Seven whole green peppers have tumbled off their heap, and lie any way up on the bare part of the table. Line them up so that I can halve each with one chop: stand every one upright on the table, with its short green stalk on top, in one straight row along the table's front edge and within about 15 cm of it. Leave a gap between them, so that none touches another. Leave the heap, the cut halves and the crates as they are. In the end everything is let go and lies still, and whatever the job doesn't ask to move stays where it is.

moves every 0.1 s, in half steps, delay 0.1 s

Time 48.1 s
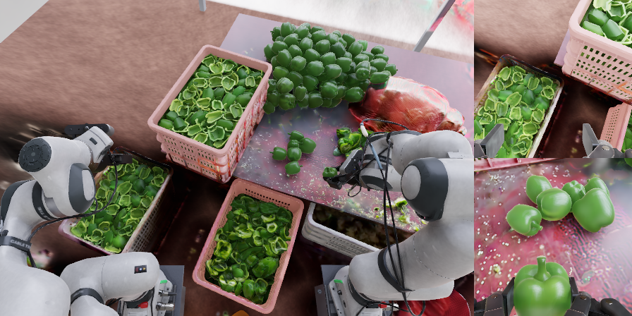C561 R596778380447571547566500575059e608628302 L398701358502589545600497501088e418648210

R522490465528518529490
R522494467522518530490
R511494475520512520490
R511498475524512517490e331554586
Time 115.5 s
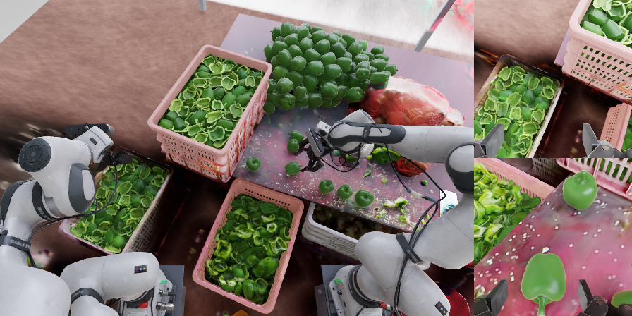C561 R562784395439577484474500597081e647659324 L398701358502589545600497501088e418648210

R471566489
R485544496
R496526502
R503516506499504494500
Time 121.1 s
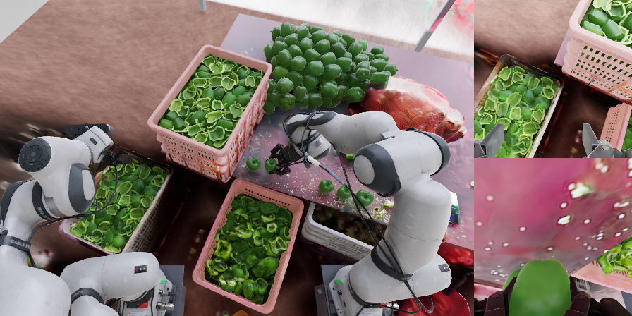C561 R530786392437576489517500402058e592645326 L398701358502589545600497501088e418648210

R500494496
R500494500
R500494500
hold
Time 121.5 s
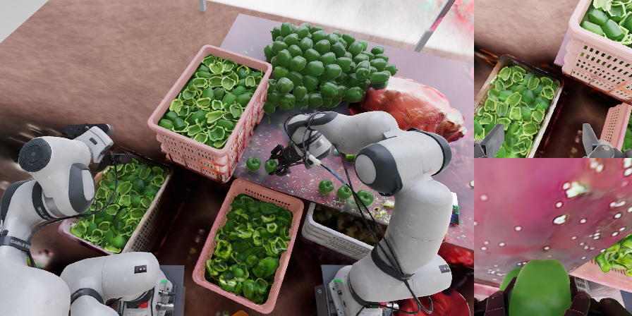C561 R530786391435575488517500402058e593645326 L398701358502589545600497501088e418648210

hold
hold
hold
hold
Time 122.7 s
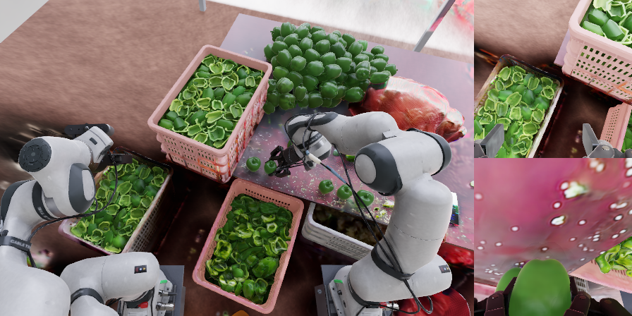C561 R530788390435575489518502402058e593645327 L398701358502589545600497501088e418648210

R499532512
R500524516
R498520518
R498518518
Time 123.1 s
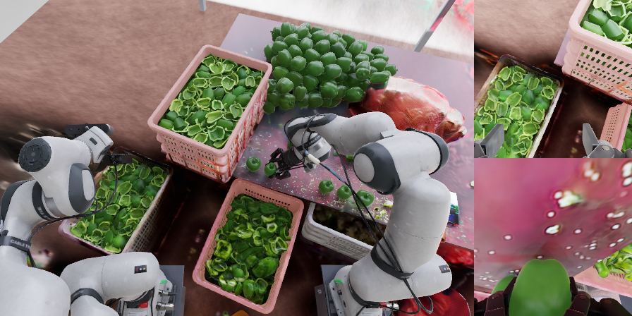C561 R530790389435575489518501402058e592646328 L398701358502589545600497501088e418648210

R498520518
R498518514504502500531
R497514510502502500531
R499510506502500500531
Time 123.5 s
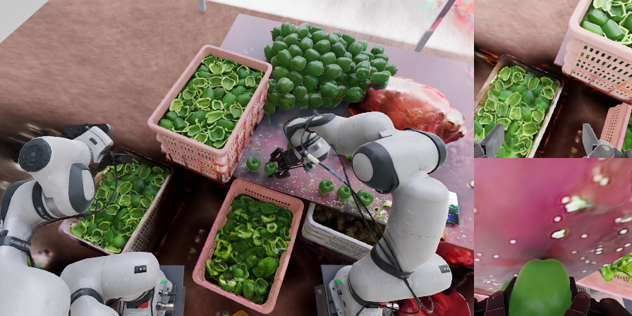C561 R530791391435576490517503402062e592647329 L398701358502589545600497501088e418648210

R500504504500500500523
R506490501500500500513
R512476499
R520448498
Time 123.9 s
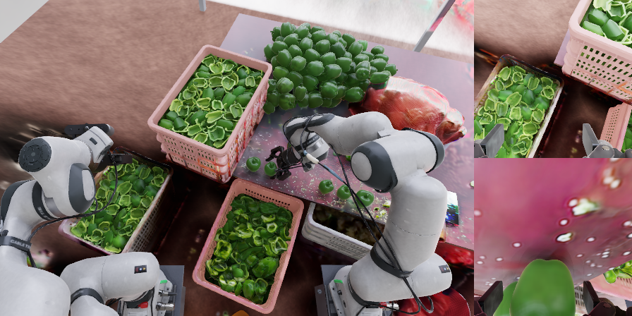C561 R530792392435576491517503402089e592648330 L398701358502589545600497501088e418648210

R530424494
R535406492
R540400481
R542418479496492484500
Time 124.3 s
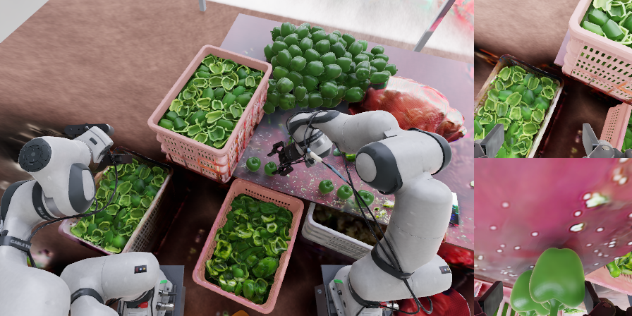C561 R532783396434575494516506402089e594644326 L398701358502589545600497501088e418648210

R542440481498488470500
R543462491504480449500
R542478501508474435500
R544486517519470419500
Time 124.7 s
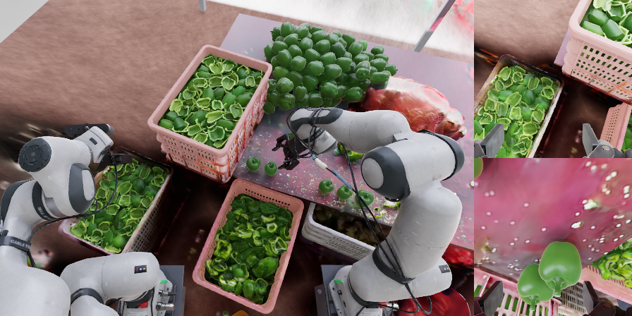C561 R538778397446584491525505403089e593640321 L398701358502589545600497501088e418648210

R542490533526468414500
R545490543532468414490
R548490547536468413490
R554492552542468416493
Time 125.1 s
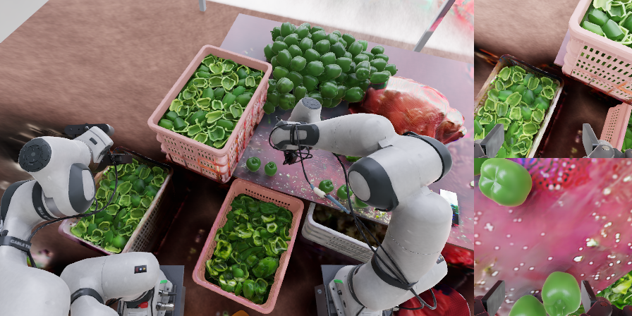C561 R544777403493600499547503412078e582639316 L398701358502589545600497501088e418648210

R555494556547468418500
R553496558551468421500
R551498560554468425500
R545496555551472436500
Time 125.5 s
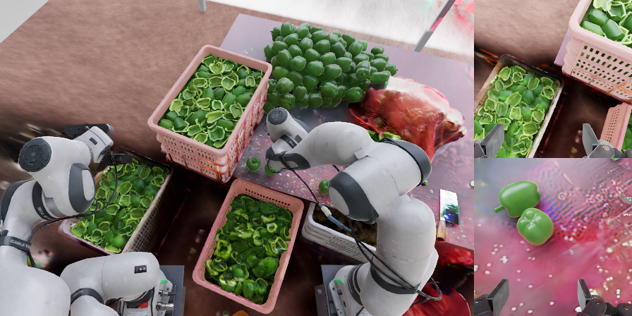C561 R551776411530592525563501422079e570641311 L398701358502589545600497501088e418648210

R538494550546476446500
R531492539536484464500
R524490529525488475500
R519486522516494486500
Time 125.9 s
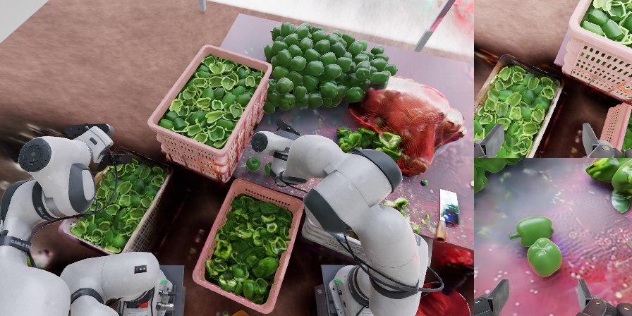C561 R554777415545578544570499429079e559646307 L398701358502589545600497501088e418648210

R514484516511496493500
R510482515507498495500
R507482511506500497500
R507482509506500497500
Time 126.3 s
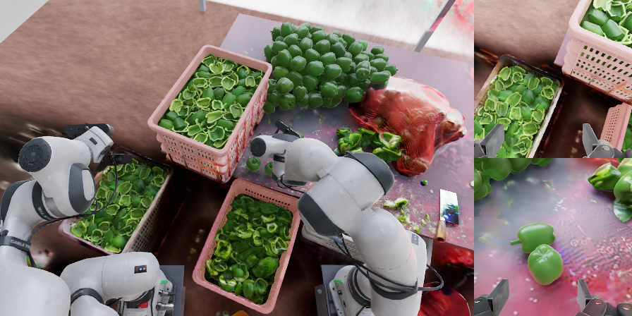C561 R556778417547575547572499430079e556648307 L398701358502589545600497501088e418648210

R507486505
R504490502
R502496498
R502498496
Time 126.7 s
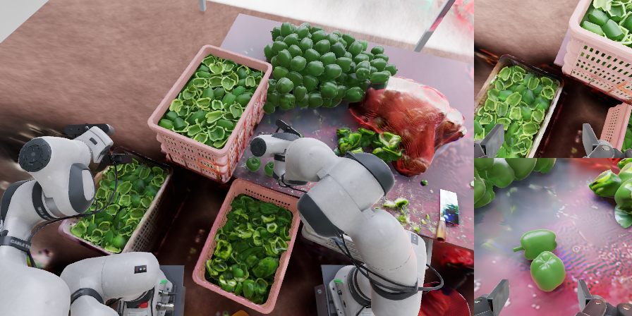C561 R556776418547573549572500431079e556648306 L398701358502589545600497501088e418648210

R504498496
R504500496
R504500496
R504500496
R504500496
R504500496
R502500496
R500498496
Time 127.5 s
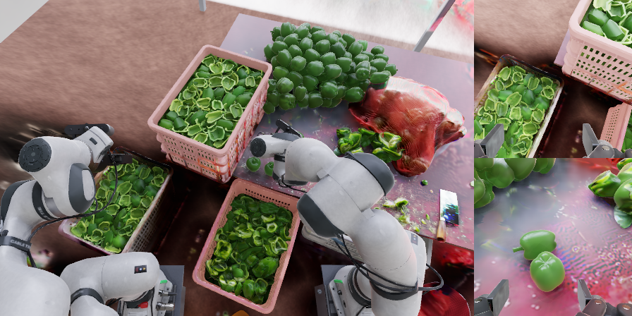C561 R556776418547573549572500430079e556648306 L398701358502589545600497501088e418648210

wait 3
R505512505
R512524513
R523550525
R533574540
R536592552
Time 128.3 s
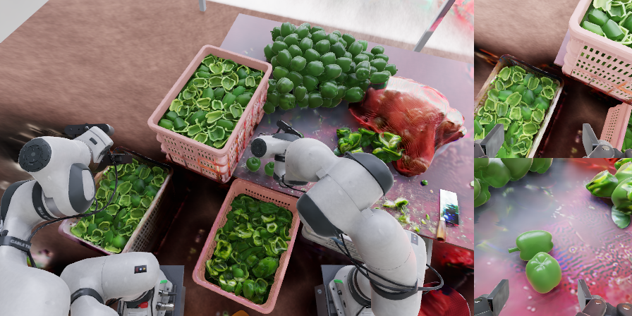C561 R559778418549573548571499430079e555650308 L398701358502589545600497501088e418648210

R535598560
R523588560
R512576553
R499554542
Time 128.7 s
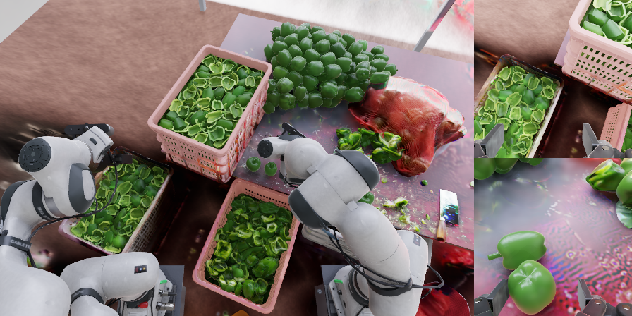C561 R566789423549573548571499429079e553657313 L398701358502589545600497501088e418648210

R494540531
R489528523
R488522520
R488520518
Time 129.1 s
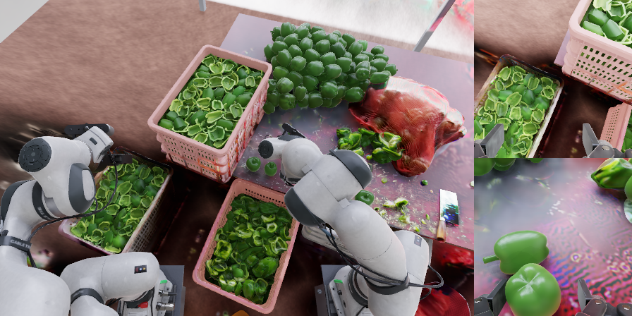C561 R566791425549572548571498430079e551660315 L398701358502589545600497501088e418648210

R490520517
R494520515500498504460
R497516510500498502460
R499512506500500500460
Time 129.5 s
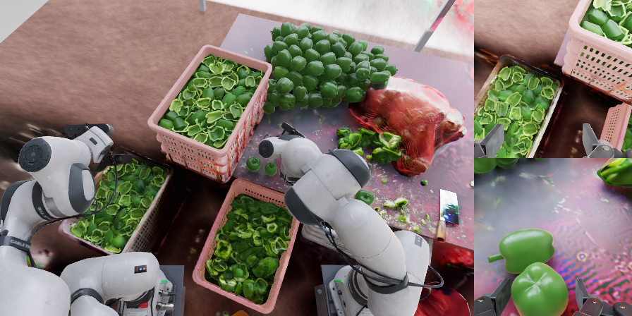C561 R565793427548573549572500430070e551661316 L398701358502589545600497501088e418648210

R496506500500500500460
R496502498500500500460
R498502496498500500460
R498490496498500500460
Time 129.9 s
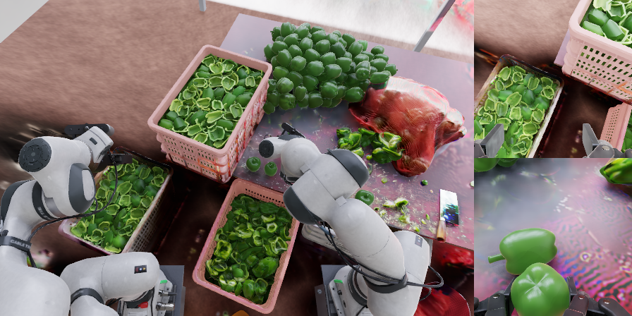C561 R565794428547573549572500431056e551663317 L398701358502589545600497501088e418648210

R498480496
R499458490494500503490
R498436484489500505490
R501426462470504522490
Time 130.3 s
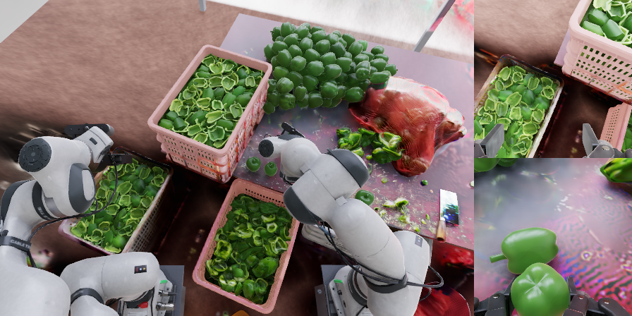C561 R564793428547574549572501430056e553661317 L398701358502589545600497501088e418648210

R506422435454510534490
R511436404433512550490
R512444384421512562490
R509458368416510570490
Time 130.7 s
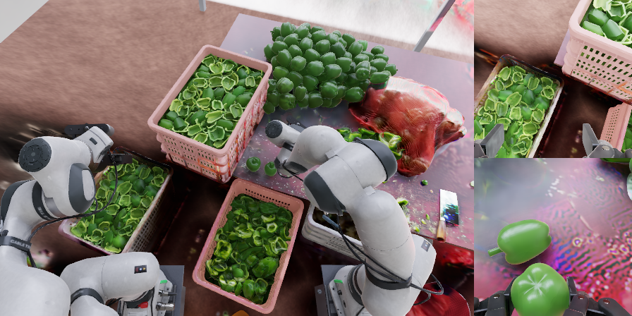C561 R563789422535590528566498425056e566652321 L398701358502589545600497501088e418648210

R504468363414506575490
R499480359417504578490
R493490360417502580490
R489494372421500580490
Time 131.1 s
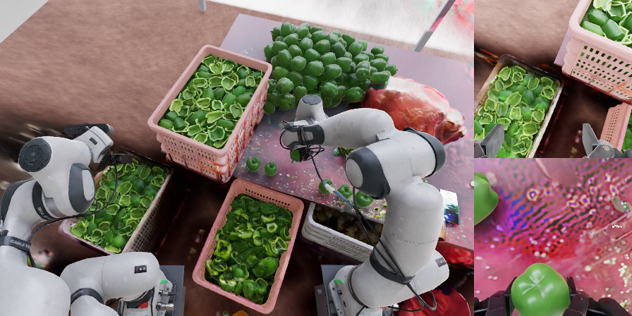C561 R564786404497599484563489423055e589645326 L398701358502589545600497501088e418648210

R488498383425500579490
R487510405436498570490
R487520421445498561490
R485528445461498543490
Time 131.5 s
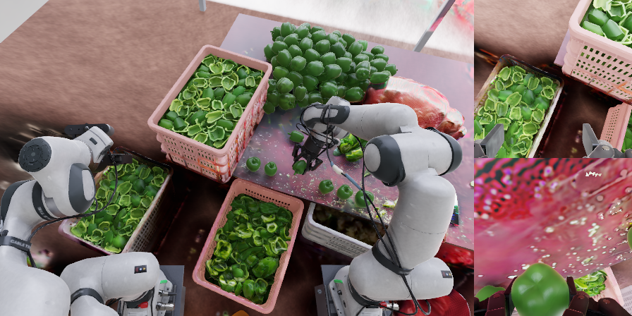C561 R564786386458575449566487426055e603652334 L398701358502589545600497501088e418648210

R486530463473496529490
R487524477486496516490
R490514485491496507490
R494502487492496503490
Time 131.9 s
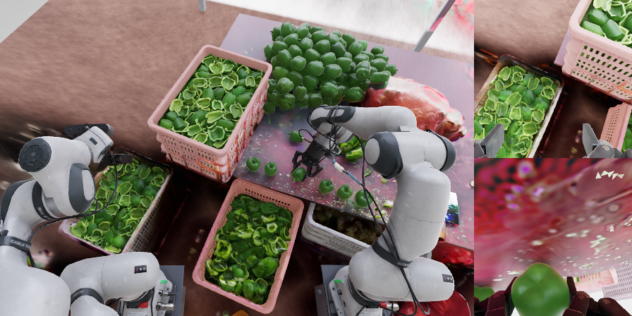C561 R563792383449565443567489427055e608660340 L398701358502589545600497501088e418648210

R501494488494496501490
R502492486494496501490
R504492483494496501490
R506492481494496501490
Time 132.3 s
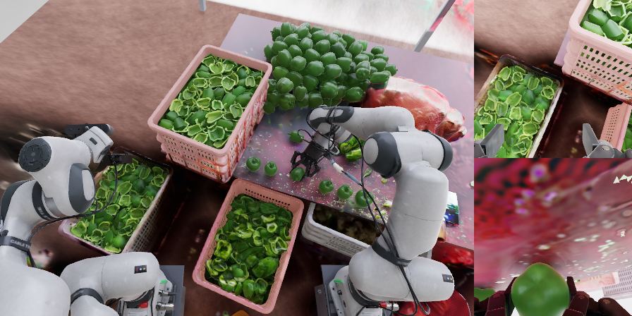C561 R562793383449564443568489427055e608662341 L398701358502589545600497501088e418648210

R506494481494498501490
R506494485496498498533
R507498489498498498533
R507500493498498498533
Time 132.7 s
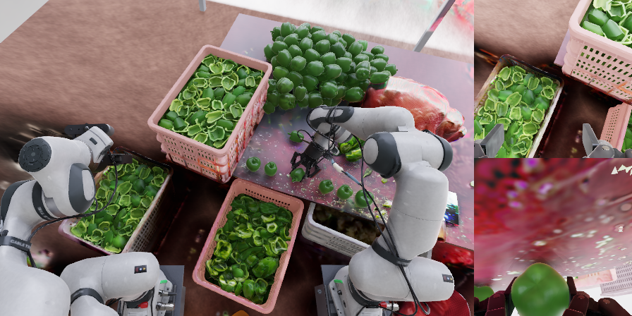C561 R562792382449563441569488428060e608662341 L398701358502589545600497501088e418648210

R505500495500498498525
R508490503500500498516
R509480511502500498506
R515456522
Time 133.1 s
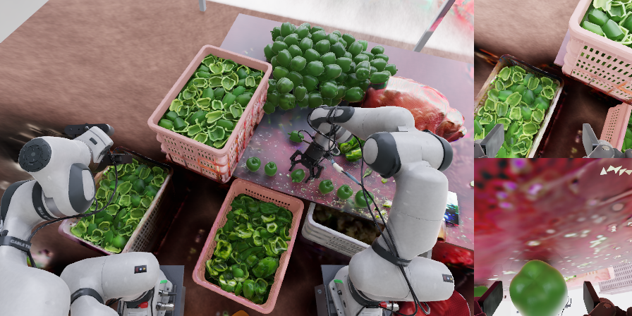C561 R563792382449562440569488428089e608661340 L398701358502589545600497501088e418648210

R522434532
R524424535
R526424535
R516442536510500483500
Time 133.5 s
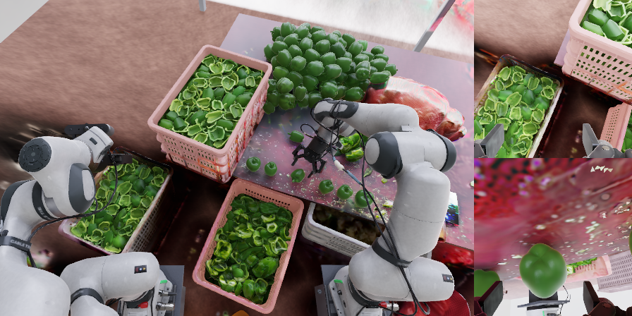C561 R565784386449562441569489429089e608659339 L398701358502589545600497501088e418648210

R510462535519500472500
R497480539535498452500
R487494546551498438500
R479496547564496426490
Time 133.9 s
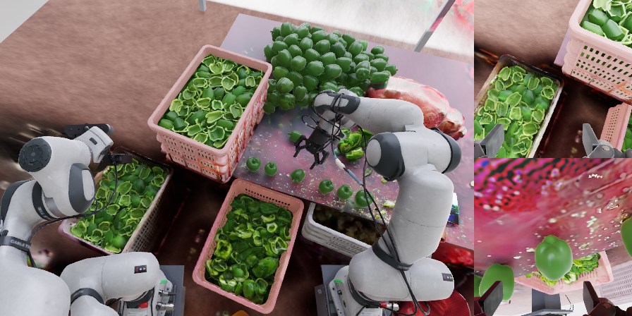C561 R566779393457573447568488428089e605654335 L398701358502589545600497501088e418648210

R477492545573496421490
R479488543579494420493
R483486544584494424500
R483486544586490427500
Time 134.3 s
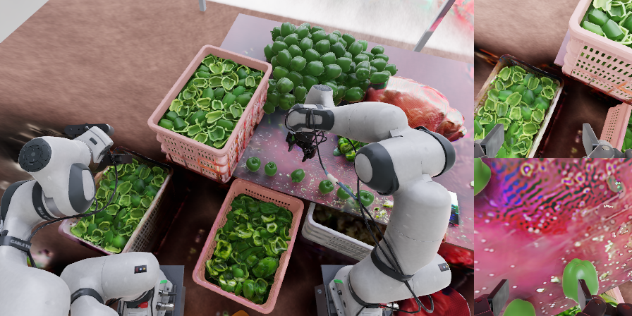C561 R562779404493597477566487426079e591644325 L398701358502589545600497501088e418648210

R482486549587488431500
R477488547583486438500
R471490548580484444500
R471496542565486456500
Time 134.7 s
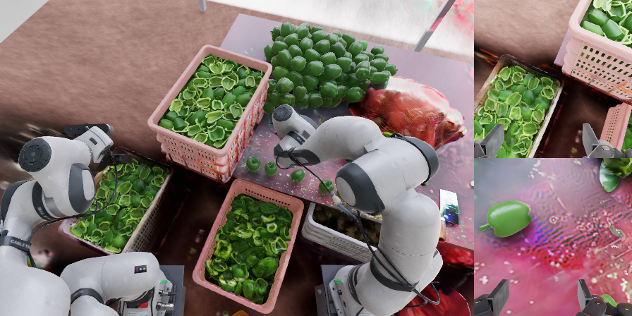C561 R560776412533592520567492426079e577641315 L398701358502589545600497501088e418648210

R470504538554486465500
R477510529536488480500
R485512524523492487500
R488510520511494495500
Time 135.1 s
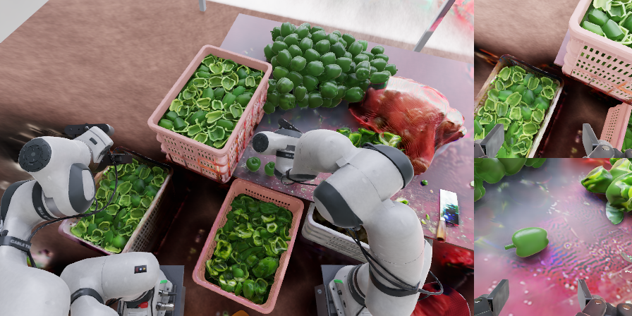C561 R558775416548576545570498429079e565643310 L398701358502589545600497501088e418648210

R488508516506496499500e497510510
R487508510504496502500
R486508504
R486510500
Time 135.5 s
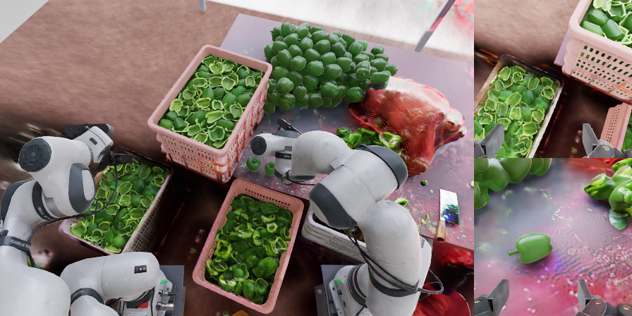C561 R558775418549573548571499429079e563645310 L398701358502589545600497501088e418648210

R486512498
R490510499
R494506501
R498504502
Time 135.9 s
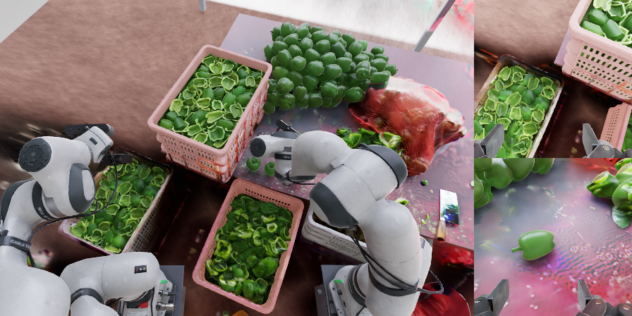C561 R556776418548573549571500430079e563645311 L398701358502589545600497501088e418648210

hold
hold
hold
hold
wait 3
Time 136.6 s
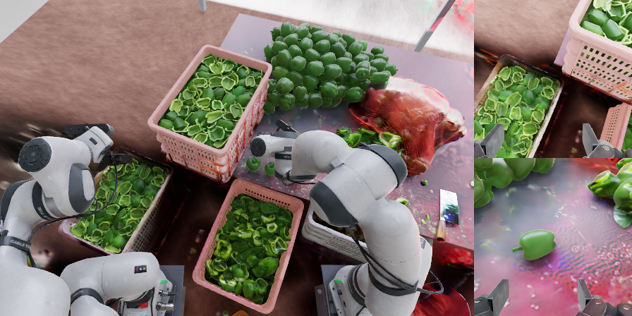C561 R556776418548573549572500430079e563645311 L398701358502589545600497501088e418648210

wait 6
R503498490498498500500
R504498481496498502500
R508496445491496507500
R513492408485496512500
R520484365480494518500
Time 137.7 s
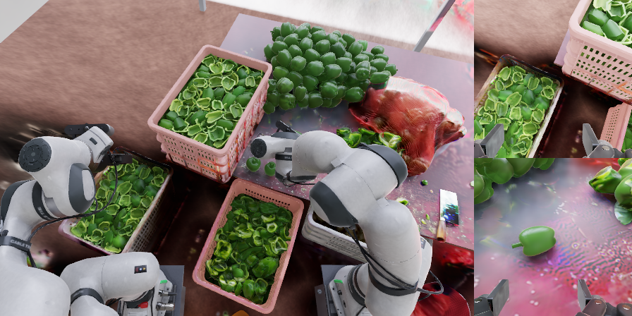C561 R556778415545575548572500431079e565643310 L398701358502589545600497501088e418648210

R525472334476492521500
R523466322475490523500
R523464320472488521500
R518468349476490519500
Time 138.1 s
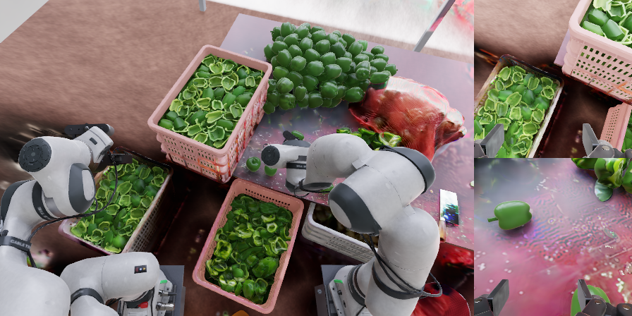C561 R559777395536584541574501433079e574635303 L398701358502589545600497501088e418648210

R518472377482492514500
R512478416487494510500
R510484444491496507500
R506488467493496505500
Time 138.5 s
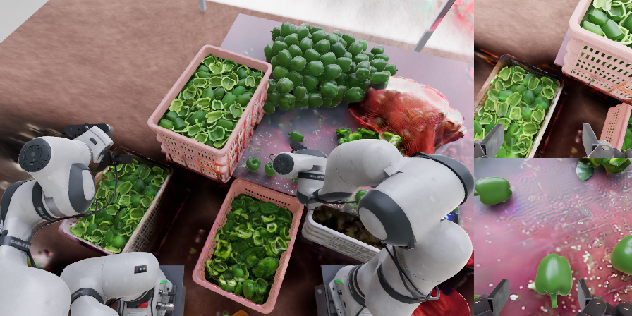C561 R560775383531588537576501435079e582629297 L398701358502589545600497501088e418648210

R503490477494498503500
R504492483
R502492484
R504492485
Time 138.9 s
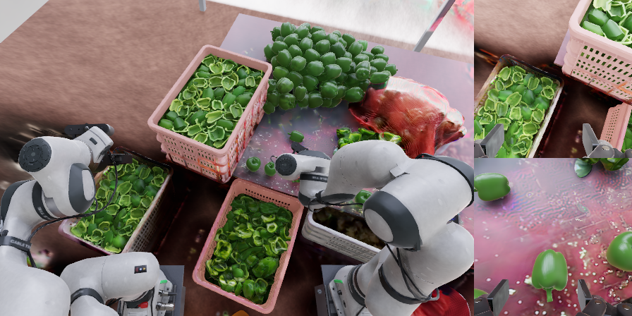C561 R561774381530588536576501436079e584628296 L398701358502589545600497501088e418648210

R503492490
R503494494
R504496498
hold
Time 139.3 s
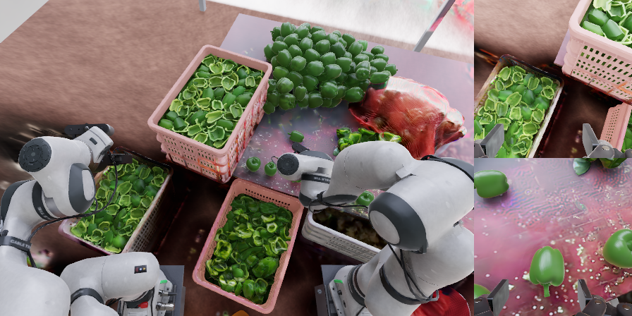C561 R561773380528589535577501436079e586627295 L398701358502589545600497501088e418648210

hold
hold
hold
hold
hold
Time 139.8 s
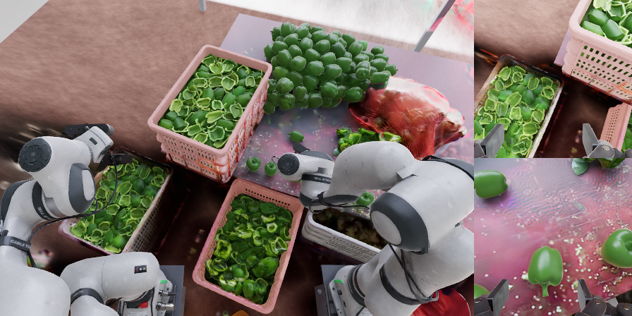C561 R561773379529589535577500436079e586627294 L398701358502589545600497501088e418648210

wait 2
R498502502
R501516508498498502500
R504530514496498502500
R511560523493498505500
R514586533491496509500
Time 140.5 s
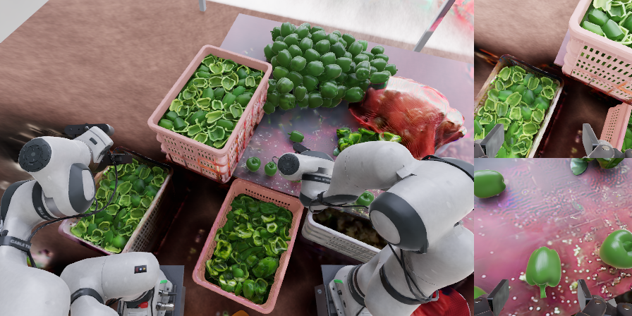C561 R562774379529590534577499436079e586628296 L398701358502589545600497501088e418648210

R517604540493496507500
R517610542495496505500
R513596539
R506580534
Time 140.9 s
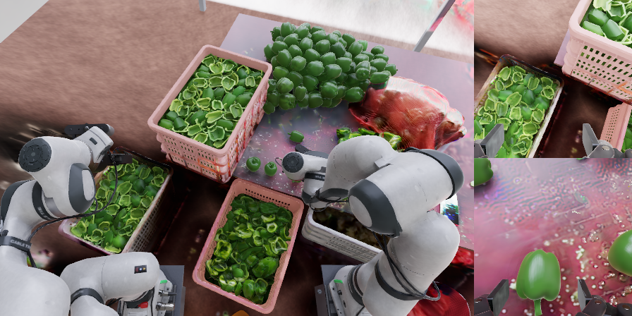C561 R565788383526592529577498436079e578633304 L398701358502589545600497501088e418648210

R501554528
R499534522
R498518516
R497510512
